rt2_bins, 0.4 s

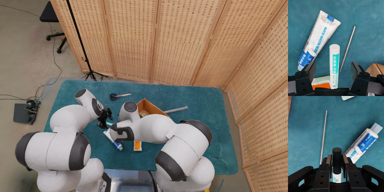R 329 75 136, 6 20 -98, -95 30 1, 15. L 356 166 139, -11 -36 -93, 95 -30 0, 56. Camera -127 -47 1245, 54 -1 -84, 2 -100 2

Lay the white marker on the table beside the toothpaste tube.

0 128 128 128 128 128 128 254 128 128 128 128 128 128 221
